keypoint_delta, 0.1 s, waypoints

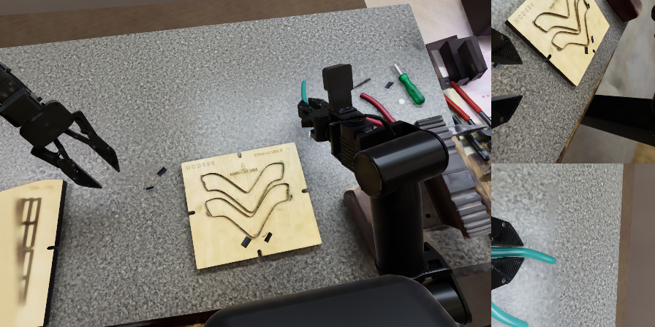R 150 723 388, -19 71 68, 97 0 26, 13. L -272 620 182, 52 70 -48, -68 0 -73, 39. Camera 779, 0 95 31, 100 0 0

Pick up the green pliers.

R501490500509500503487500497 L500501499498500497504499504
